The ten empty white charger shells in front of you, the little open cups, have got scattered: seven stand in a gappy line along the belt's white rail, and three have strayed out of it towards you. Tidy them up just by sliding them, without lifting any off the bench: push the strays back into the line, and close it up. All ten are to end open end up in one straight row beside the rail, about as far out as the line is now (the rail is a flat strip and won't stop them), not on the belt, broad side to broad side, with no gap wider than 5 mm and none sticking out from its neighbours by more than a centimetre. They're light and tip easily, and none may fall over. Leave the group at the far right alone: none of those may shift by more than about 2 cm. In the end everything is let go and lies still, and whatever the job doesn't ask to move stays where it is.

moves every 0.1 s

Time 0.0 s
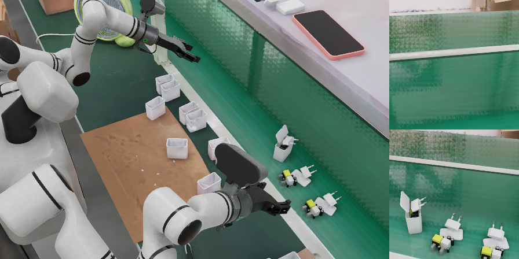C545 R543684383561558554568497427062e472680319 L499685517576559527534499406062e412682494

R494503502498501502460 L494502495499499502460
R488505505497501504460 L488504489497497505460
R473510511493501508461 L475507475494494510460
R461515515490503513480 L464510465492492514479
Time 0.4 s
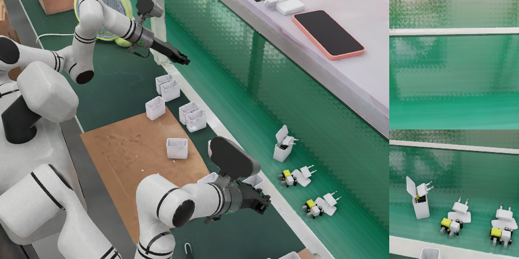C545 R535688386555568548565501424015e477676321 L491688511567569527541496409016e415677495

R452516519486502515491 L456511457491492518490
R448517521485502516500 L452512453490491519500e491427550
R447519523484502516500e537456538 L444511463493490521500e493422541
R448521524485501516500e530459543 L441511464493488522500e504433519
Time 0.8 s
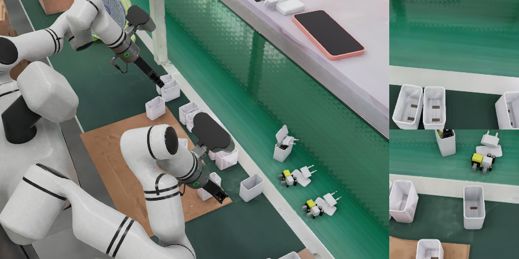C545 R512698394536589529559502420010e491662334 L471696490541589521556494417009e417658505

R455524521486502515500 L452518466493490520500
R458530522487502516500 L461528466491491518500
R466530521491501512500e506496534 L473538474492494514500e503508496
R474527518494500507500e502496519 L485540484495497509500
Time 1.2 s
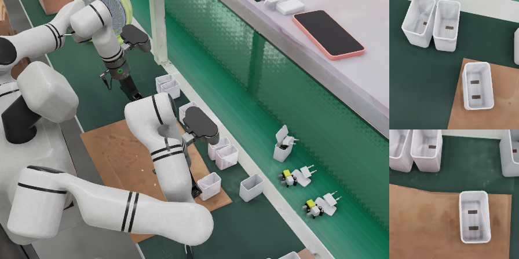C545 R498709401519597514556501417010e496658349 L458706479519597516565499424009e420652504

R486518511498500503500 L494530494497497504500
R492512508 L497521496
R497506503e501495498 L499510498e494494506
R498502501e502492497 L499504498e496490506
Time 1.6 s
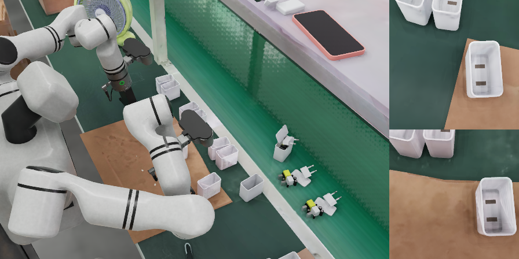C545 R494715404516598512556501417010e496657351 L455715477515598513567500426009e418656505

R502499500 L502498502
hold
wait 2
R503504503 L503504504
R506509505 L506509507
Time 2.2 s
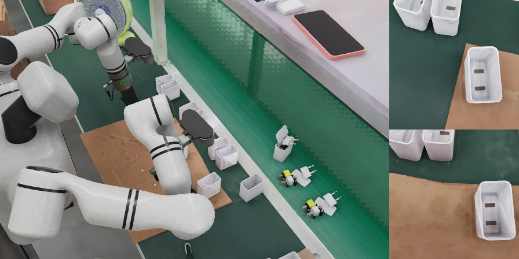C545 R495716405517598512556500417010e496656351 L457716478516598514567500426009e417654506

R511513509e500498498 L509514512500498501500
R514516511e500498498 L511517514500497501500e491495507
R517509511 L512512513e493491507
R515504510 L513503514
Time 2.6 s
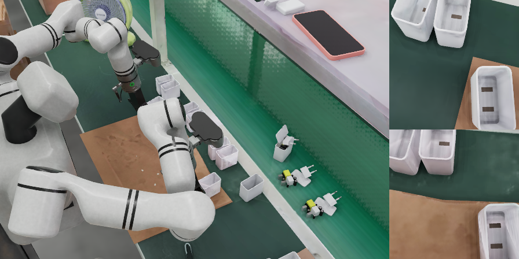C545 R501721409517598512556500417010e496656351 L461721483515598514568500427009e415653508

R515501512 L513500517500504499500
R516501514500502500500 L513500519500509500500
R518500515 L514500522500508500500
R518500515500502500500 L516500520499508500500
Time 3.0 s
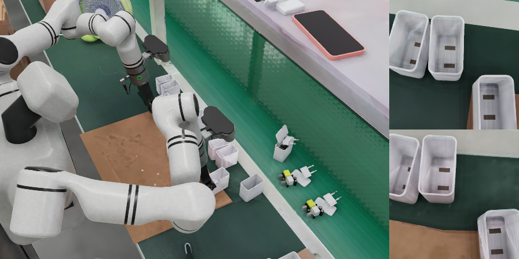C545 R508721414517598511555500416010e496655355 L467721491517598512558501418009e413652509

R518500514500503500500 L516500519499507500500
R518500515500503500500 L517500518499505500500
R518500515500503500500 L517500515500504500500
R518500515500503500500 L517500512500503499500
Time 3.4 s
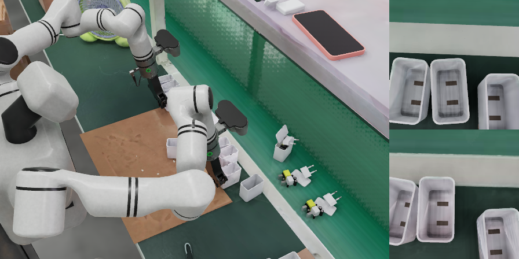C545 R515721419518598510551500414010e497654360 L474721498518598511550500414009e413651510

R516500512 L512500507
R514500511 L507501503
R509501507 L503501500
R506500505
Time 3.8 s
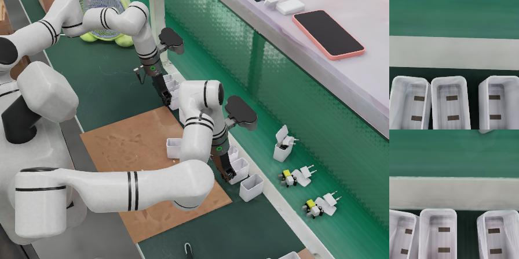C545 R520721423518598510550500413010e496652364 L477721499518598510550500413009e414650509

R502500502
hold
hold
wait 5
R494498499500502500500 L494496499500504500500
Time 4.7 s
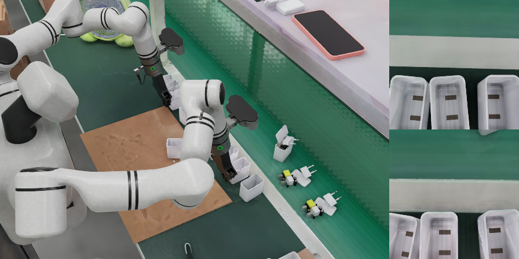C545 R520721423518598510549500413010e496652365 L477721499518598510549500413009e413650510

R488495497 L488493497501507500500
R475484499500506500500 L479482503502520501525
R466474501500511500500 L473473508503532501525
R455472513500512500500 L476472525504534500517
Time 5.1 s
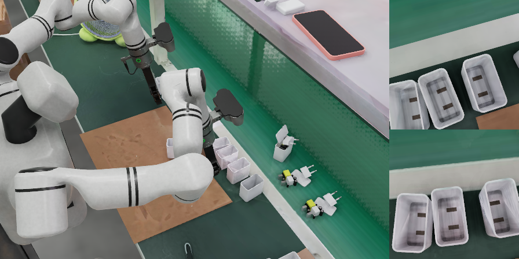C545 R510714423519598508536500407010e495650369 L469713499521598505513502401032e406646513

R449475521500513500500 L479478536505534500500
R444484530500512500500 L487486544504533500500
R444491534500513500500 L493492546504533501500
R444498536499513500500e471483552 L497497547503532501500
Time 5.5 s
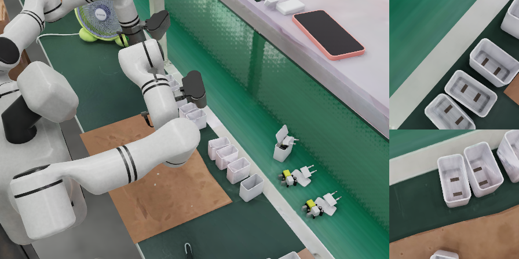C545 R488708435520598503514501401010e488646387 L465708515521598500459509409033e398642516

R445500536499513500500e465481549 L500499545502533500500
R455506535500512500500 L503506543502532500500
R463514529500510500500 L505512538503532500500
R481523519499506500500 L508522521502525500500
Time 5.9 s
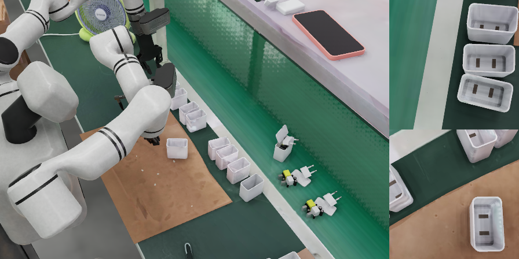C545 R472712447521598500497500400010e476643402 L466712532519598494420512442033e404641514

R494529512499502500500 L510529507500516500500
R503523504 L508525497500509501500
R503516500 L505518495
R503508500 L504507496
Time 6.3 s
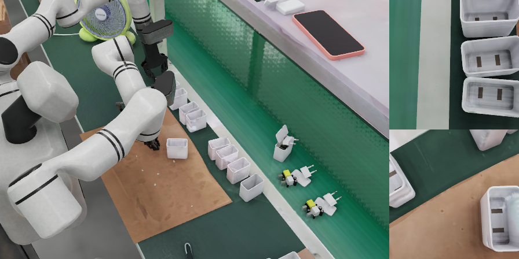C545 R472719449521598499495500400010e474647404 L469720532518598493414512451033e409644512

R501503500 L500503499
hold
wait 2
R506502499
R512505499
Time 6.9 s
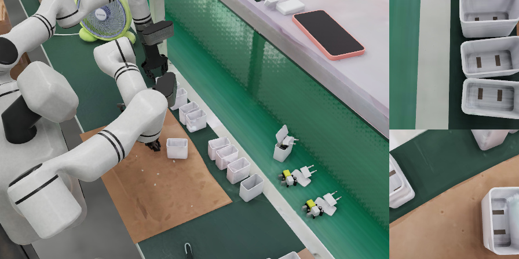C545 R474720449521598499496500400010e475647403 L469720532518598493414512451033e409644512

R516504499
R517502499501500500500
R515500495501491500500
R512500490500482500500
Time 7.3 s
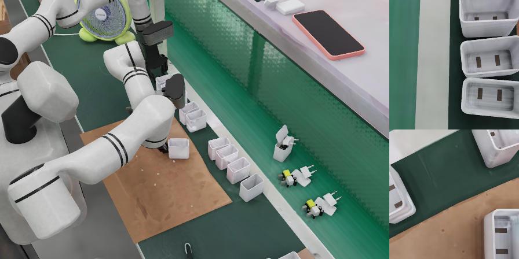C545 R479721448521598501506500400010e479648399 L469720532518598493414512451033e409644512

R512500488500478500500
R514500489500477500500
R515500490500477500500
R515500490500477501500
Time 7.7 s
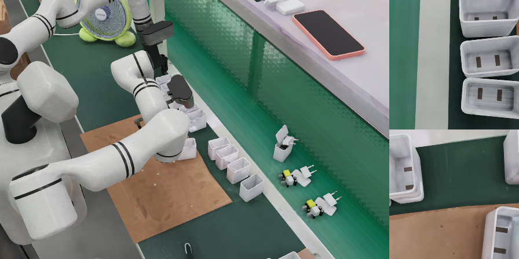C545 R484721444519598508541500409010e486649390 L469720532518598493414512451033e409644512

R516500492501478501500
R518499495501480500500
R520499502500486500500
R521500508500492500500
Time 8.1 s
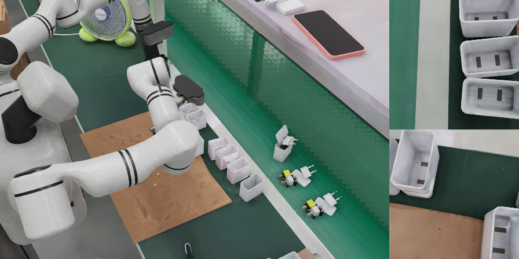C545 R491721444516598513563500423010e490649384 L469720532518598493414512451033e409644512

R519500512500498500500
R516499515500502500500
R513499518501508500500
R512500520501514500500
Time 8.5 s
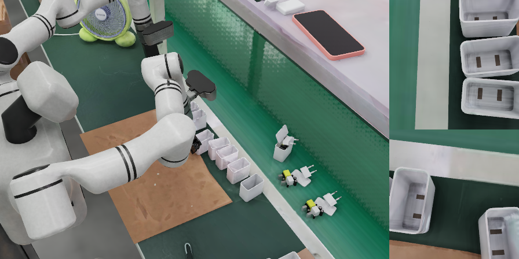C545 R499721450517598512558500418010e488647387 L469720532518598493414512451033e409644512

R511500517500511500500
R510499515500507500500
R507499509500503500500
R504499506
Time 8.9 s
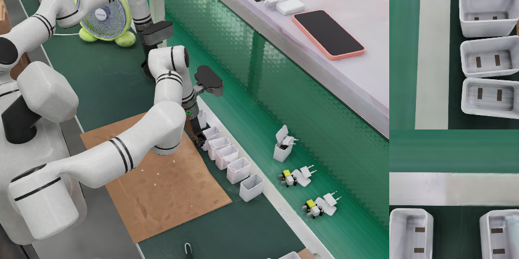C545 R503721454518598510550500414010e484646393 L469720532518598493414512451033e409644512

R501500503
R500500502
hold
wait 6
R497496495500499500500
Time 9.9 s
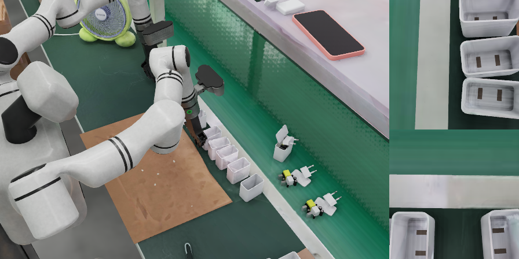C545 R503721455518598511551500414010e484645393 L469720532518598493414512451033e409644512

R494492490500497500500
R500479476499486499525
R507467466498475498525
R524467456498470496516
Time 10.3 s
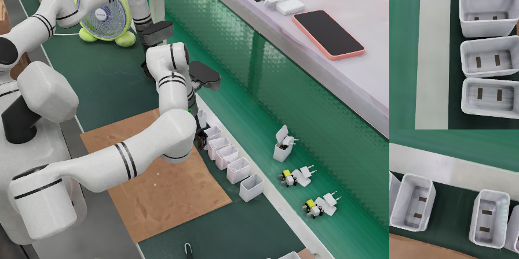C545 R502712446516598514573498432033e491642382 L469720532518598493414512451033e409644512

R534472451498467496500
R543483447498467497500
R547491448498467497500
R550498448498468497500
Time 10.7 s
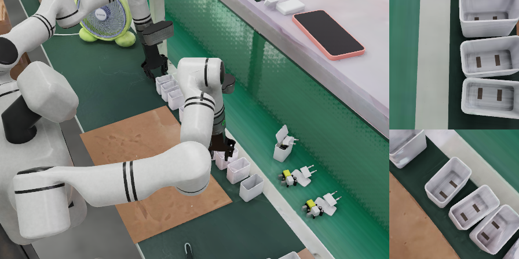C545 R518705427512597519598492481034e497640362 L469720532518598493414512451033e409644512

R549500450498468497500
R548502451498469497500
R547502452498469498500
R538511461498474498500
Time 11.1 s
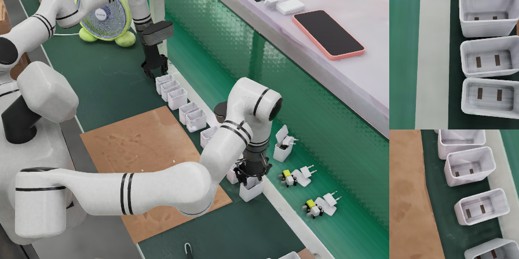C545 R536706408507598521594487532034e498640352 L469720532518598493414512451033e409644512

R530520469498478498500
R516530486499486500500
R506535497499495501500
R498528504
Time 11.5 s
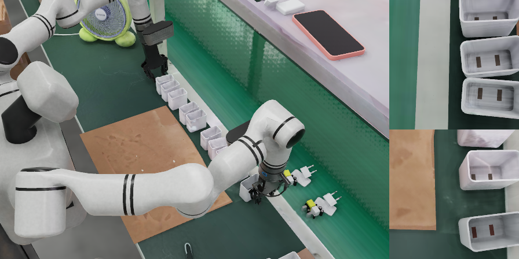C545 R542717404504598521586486549034e498643354 L469720532518598493414512451033e409644512

R497520501
R499509500
R499504499
R500501498
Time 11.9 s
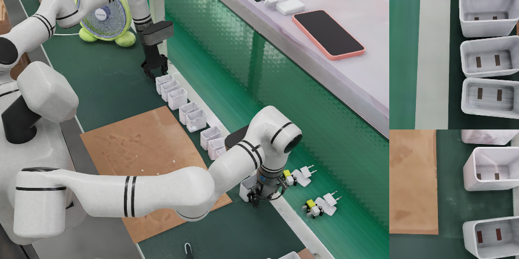C545 R542720404504598521586486549034e498645354 L469720532518598493414512451033e409644512

R500501498
R501502498
R501502498
hold
hold
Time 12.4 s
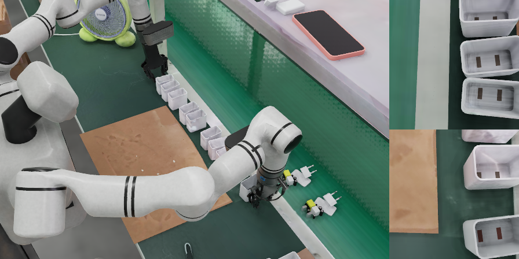C545 R542721404504598520586487549034e498646354 L469720532518598493414512451033e409645512

hold
R497502503 L502503495
R494504508 L505505490
R492503512 L507505487
R492502513 L508503486
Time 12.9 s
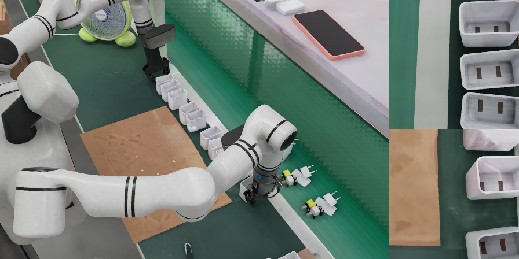C545 R540722406504598520586487549034e498646354 L471721529518598493414512451033e409646512

R490501517 L510502483
R489500521 L512501480
R488499523 L514500477
R488499523 L514500477
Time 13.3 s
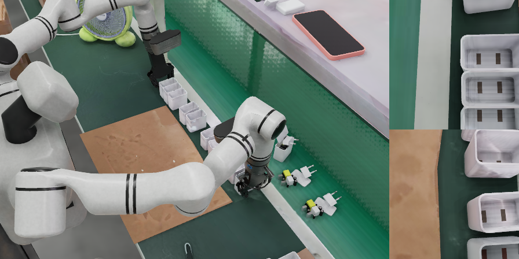C545 R535722415504598520587487548034e497647358 L475722521518598493414512450033e411647511

R487499524 L514500477
R487499524 L514500477
R487499524500499501500 L514500477
R488499523 L514500477
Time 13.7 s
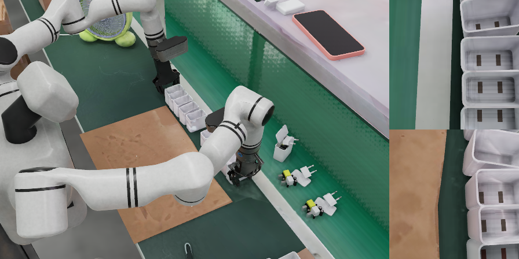C545 R531722424503598520586488549034e497647364 L480722512517598493414512450033e415648509

R488500522 L514500478
R488500521 L513500479
R490500517 L511500483
R492499514 L509500486
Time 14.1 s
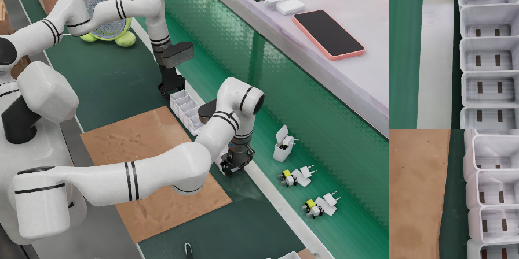C545 R527722430502598520586488549034e496647369 L484722506518598493414512451033e418648507

R495499509 L506500490
R497499507 L504500493
R499500503 L503500496
R499499502 L502500497
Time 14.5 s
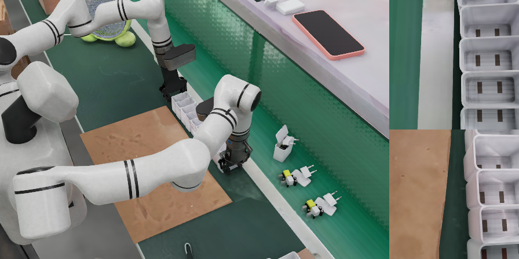C545 R526722432503598520586488549034e495647371 L486722503517598493414512451033e419648506

R499499502 L501500498
R499499502 L501500498
R499499502 L501500498
R499499502 L501500498
R499499502 L501500498
R499499502 L501500498
R499499502 L501500498
L501500498
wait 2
R502499496 L498499504
R505498491 L495498509
R509490477500501500528 L485489520499499500528
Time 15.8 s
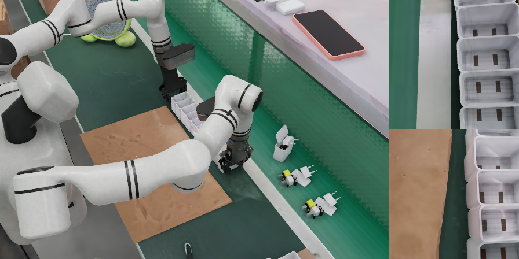C545 R526721431502598521586488550040e496646369 L485721504518598491413512452038e418647507

R514483464499501500528 L476481531500498500528
R514473457498502500517 L469471534501498501519
R510465457 L467464530
R506466465 L473465523
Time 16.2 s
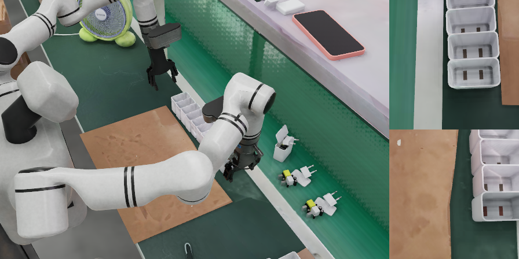C545 R529709418501598520586488550062e498641359 L475709513518598491413511452061e411642511

R505472470 L477470519
R503482480 L484480512
R503489486 L488487510
R502496491 L492494507
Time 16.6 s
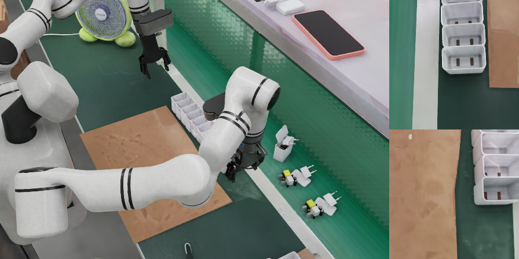C545 R529702412502598520586488549062e498637355 L470703516518598491413512452061e407638513

R502499493 L495497506
R502500494 L496499504
R502501494 L497500504
R503501495 L497500504
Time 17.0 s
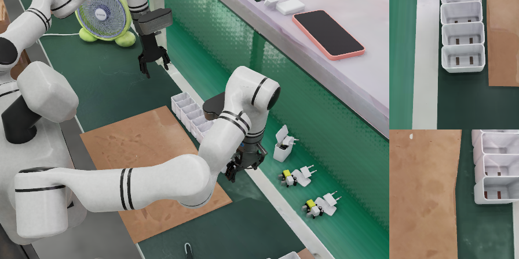C545 R529702412502598520586488549062e498637354 L470702517518598491413512452061e407637513

R503501495 L497500504
R502501496 L497499504
R501500497 L498500502
R501501498
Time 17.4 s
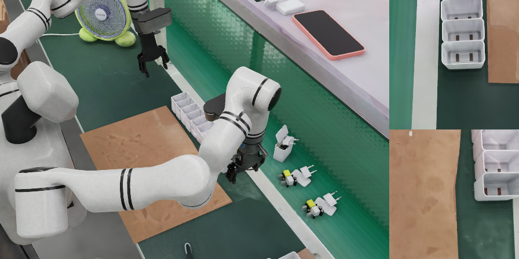C545 R529702411502598520586488549062e498637354 L469702517518598492414511451061e406637513

hold
hold
hold
hold
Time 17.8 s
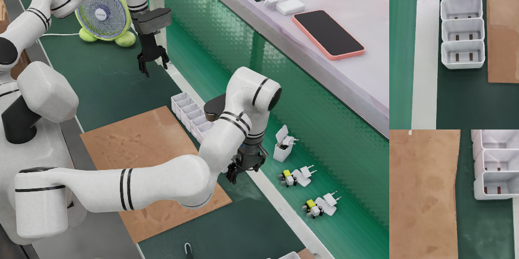C545 R529702411502598519587488549062e498637354 L469702517518598492414511451061e406637513

hold
hold
hold
hold
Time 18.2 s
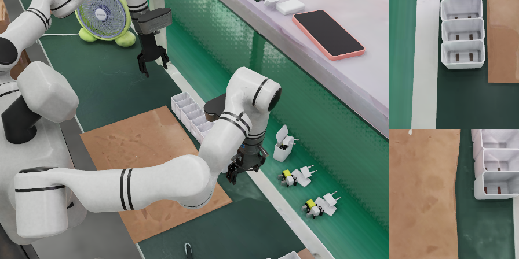C545 R529702411502598519587488549062e498637354 L469702517518598492414511451061e406637513

hold
hold
hold
hold
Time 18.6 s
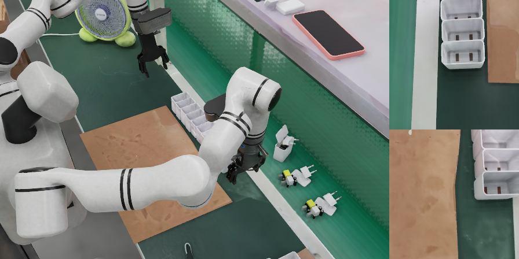C545 R529702411502598519587488549062e498637354 L469702517518598492414511451061e406637513

done
